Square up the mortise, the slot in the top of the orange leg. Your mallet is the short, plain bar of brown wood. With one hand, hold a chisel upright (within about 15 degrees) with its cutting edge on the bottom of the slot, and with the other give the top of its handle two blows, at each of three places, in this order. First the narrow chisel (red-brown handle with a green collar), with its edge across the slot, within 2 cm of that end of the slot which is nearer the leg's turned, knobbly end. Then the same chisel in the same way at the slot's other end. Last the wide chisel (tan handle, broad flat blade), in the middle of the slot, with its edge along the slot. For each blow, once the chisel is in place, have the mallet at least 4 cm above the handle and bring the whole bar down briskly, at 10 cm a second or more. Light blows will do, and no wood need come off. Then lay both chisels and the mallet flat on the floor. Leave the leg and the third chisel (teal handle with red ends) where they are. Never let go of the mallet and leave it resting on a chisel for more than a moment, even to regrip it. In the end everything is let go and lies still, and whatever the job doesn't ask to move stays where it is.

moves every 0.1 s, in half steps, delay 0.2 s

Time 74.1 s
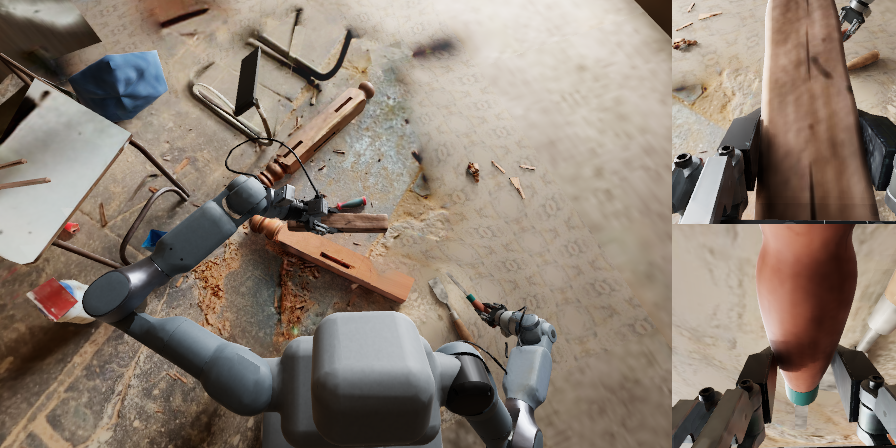C570 R638855294478589539418505443033e605755196 L503740339579561499499500400049e378693277

R515554509502518506490
R509542511502506502490
R503524508e474528532
R502512506e466530530
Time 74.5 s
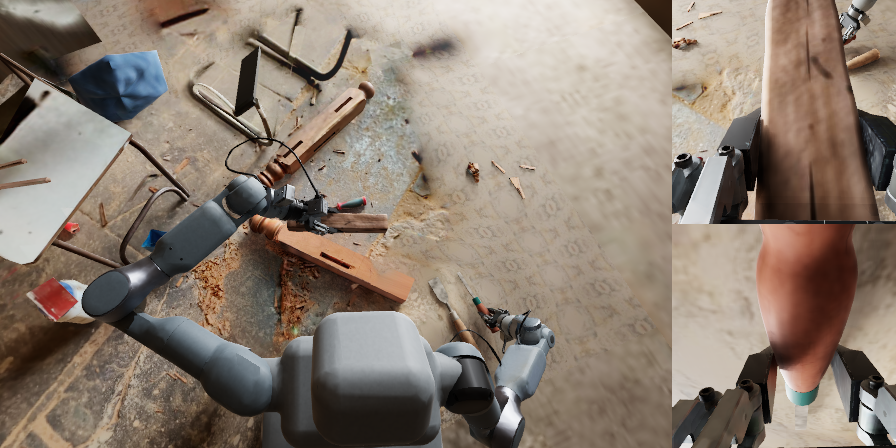C570 R645868292481590539409500458033e599764205 L503740339579561499499500400049e378692277

R503498514
R505496510
R501496508
R502496506
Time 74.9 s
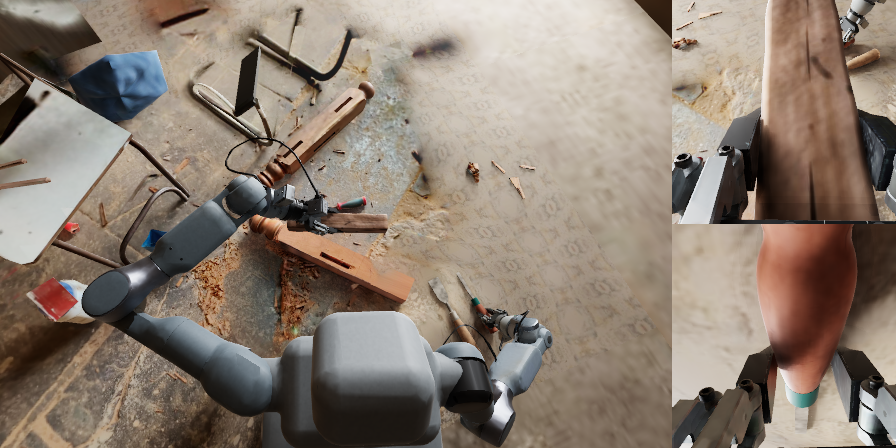C570 R645871292481590539409499458033e596768209 L503740339579561499499500400049e378692277

R502496506
R501496508
R501496508
R502496506
R502496506
R502496506
R502496506
R502496506
R502496506
R502496506
R502496504
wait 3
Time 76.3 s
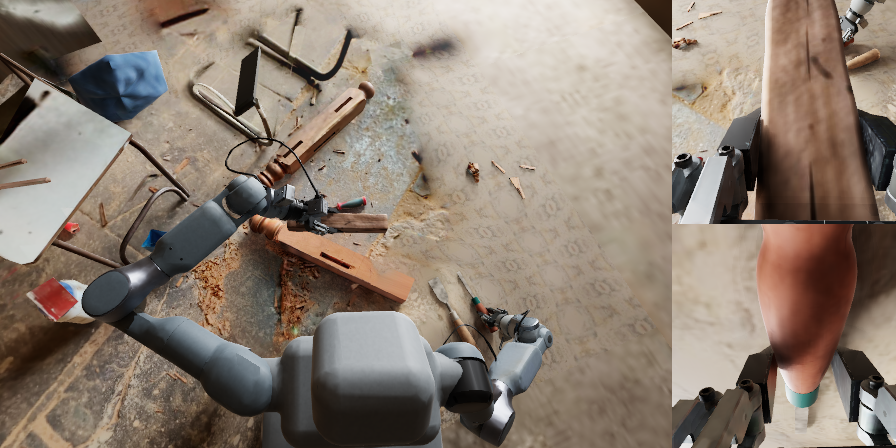C570 R645871293481590540409500458033e596768209 L503740339579561499499500400049e378692277

hold
R500500500500500500528
R500500500500500498528
R502488496500500498525e476514506
R501478488500500500509e472514504
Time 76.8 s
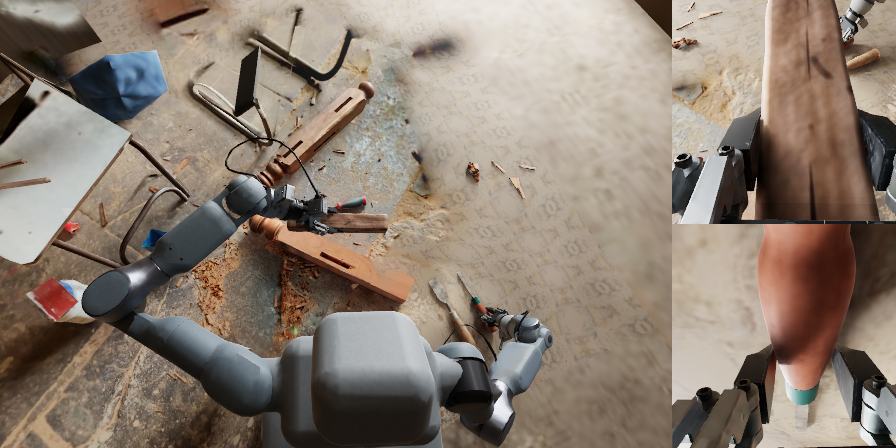C570 R646870294482590540409500458044e595768209 L503740339579561499499500400049e378692277

R501456488
R505442478
R487444453507500492506
R468450436511498489506e425488421
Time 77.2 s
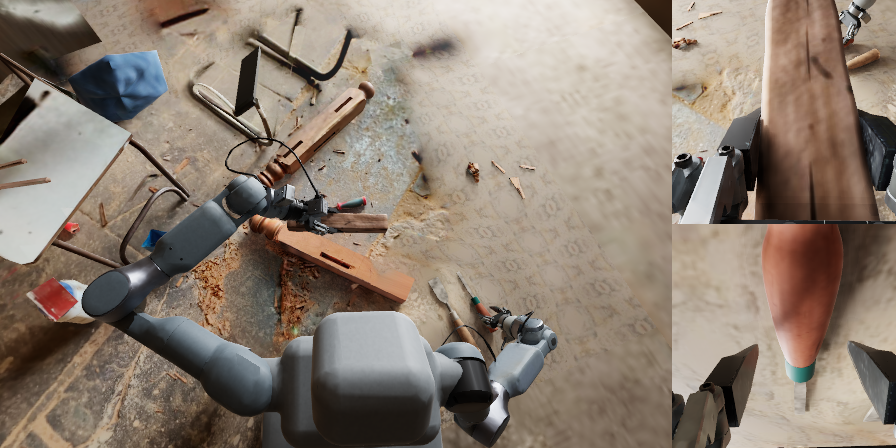C570 R646863292481590541409500458060e590769207 L503740339579561499499500400049e378692277

R442466410513498483505e388478402
R435470401518498477500
R423482397517498479500
R428486405517498479500
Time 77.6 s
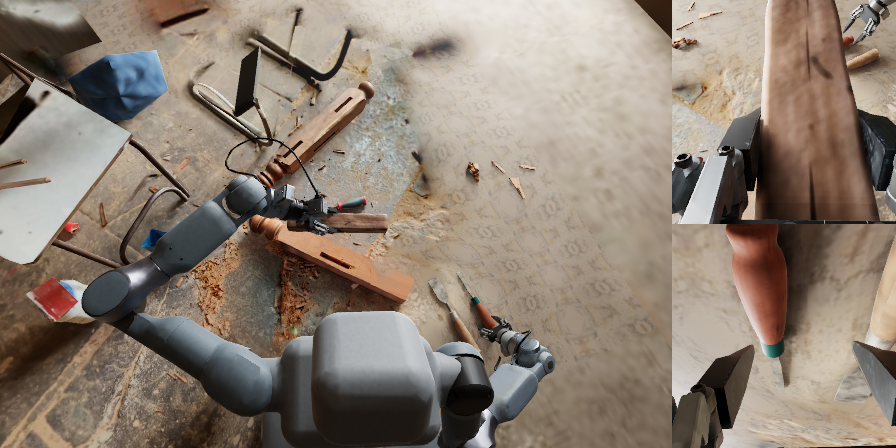C570 R638854279490587549410513458066e576765192 L503740339579561499499500400049e378692277

R442500432513498483500e473400396
R448516444505496490500e503416424
R463522477
R480522495
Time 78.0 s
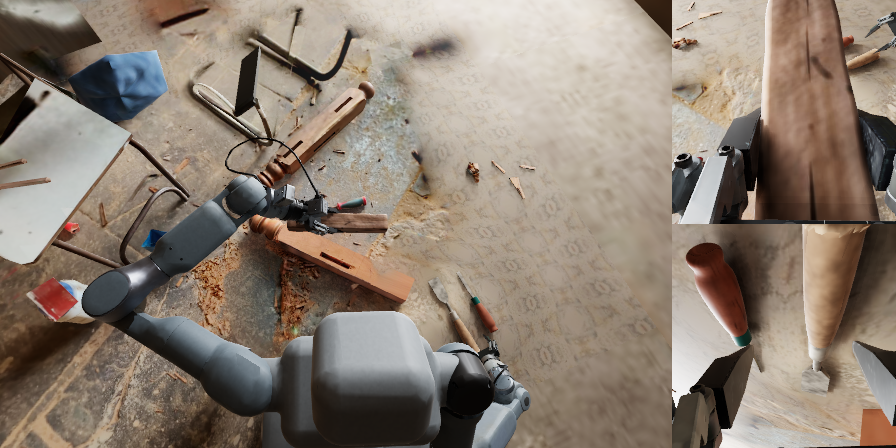C570 R627852265502580560414531460066e561751173 L503740339579561499499500400049e378692277

R494514502e516492495
R496508500e515490493
R497508492
R497508492
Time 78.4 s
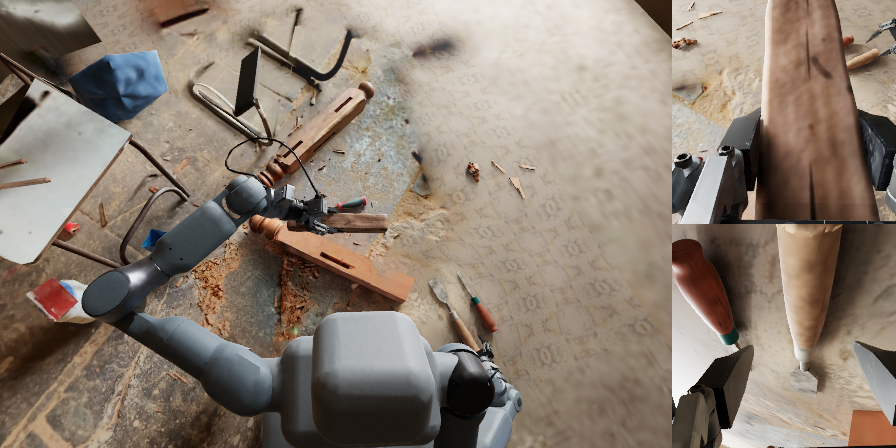C570 R624854264502580561414533460066e563747170 L503740339579561499499500400049e378692277

R496506494
R496504494
R496504494
R496504494
R496504496
R496504496
R498504496
R498504496
R498504496
R498504496
R498504496
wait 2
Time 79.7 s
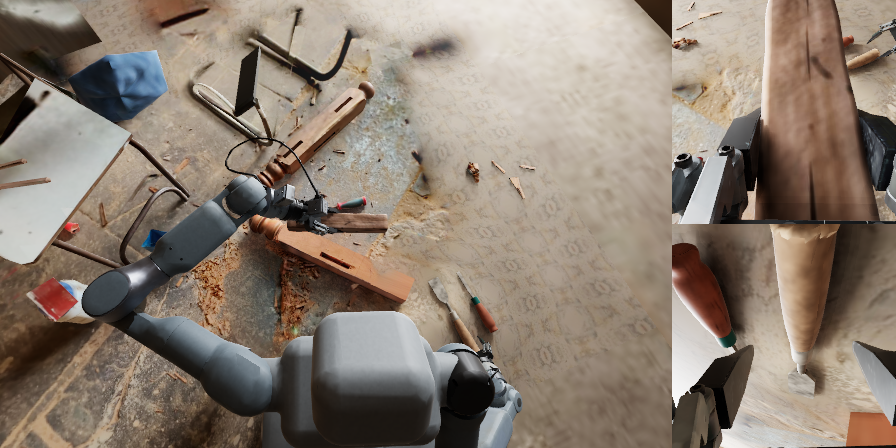C570 R624855264502580560414532460066e563746169 L503740339579561499499500400049e378692277

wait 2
R500504504500500498500
R497508508
R495518518502500496500e520500501
R496526526e528502504
R492536530502498498500
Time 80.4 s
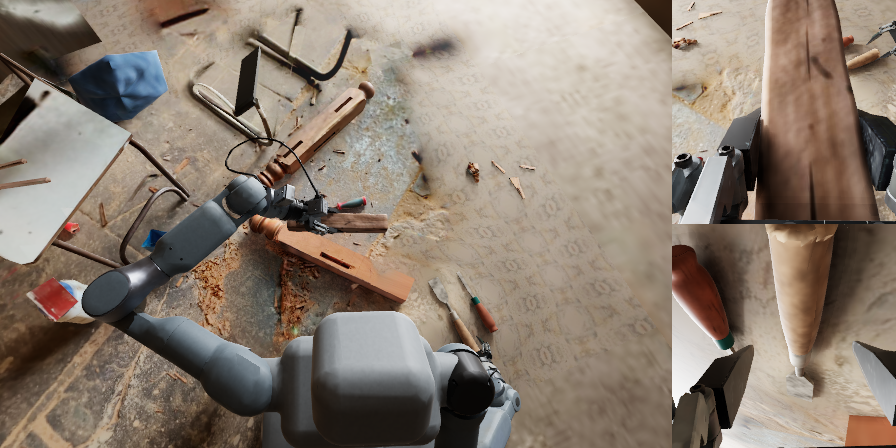C570 R624856264503580560415534460066e564747170 L503740339579561499499500400049e378692277

R495542538502500496500
R497542540502500496481
R497540538502500498481e535518520
R502530528500500500486e539510515
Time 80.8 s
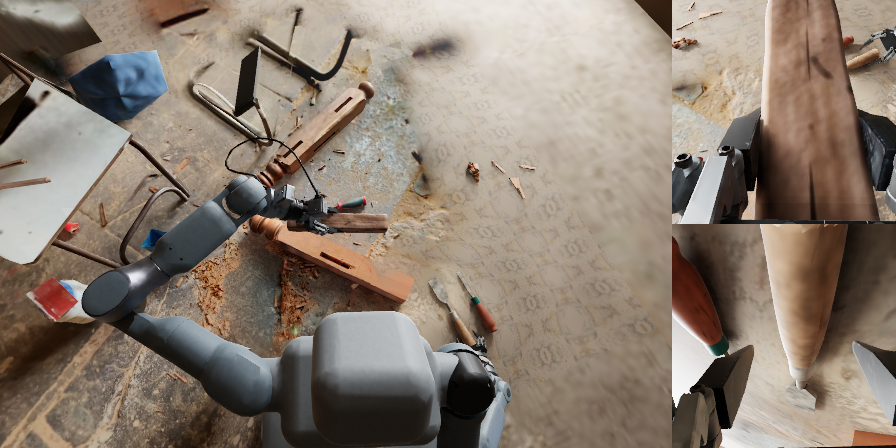C570 R623863270505579561416537460064e567750172 L503740339579561499499500400049e378692277

R499524518
R499514512
R501508510
R502504506500500500460
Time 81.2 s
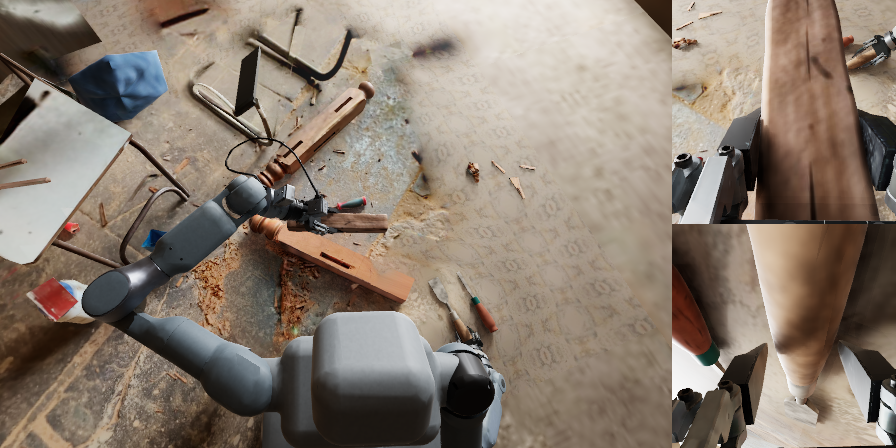C570 R623869275505579561416537460048e572752175 L503740339579561499499500400049e378692277

R502500504500500500460e516494499
R502498502500500500463e516492497
R500498500500500500471
R502498502500500500471
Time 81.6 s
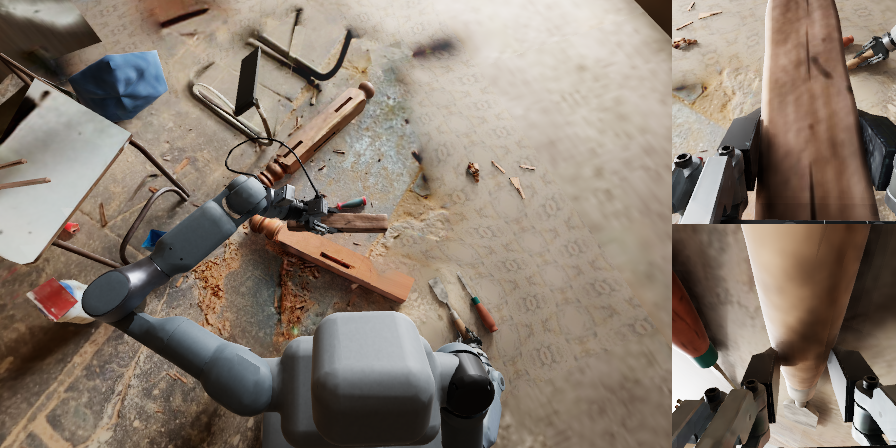C570 R623870276505579561416537460030e573753176 L503740339579561499499500400049e378692277

R502498502500500500471
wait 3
R502488502 L500500502
R500478502 L500500502
R497454514502496496490 L504502506500498500490
R495436522502494494490 L505502508
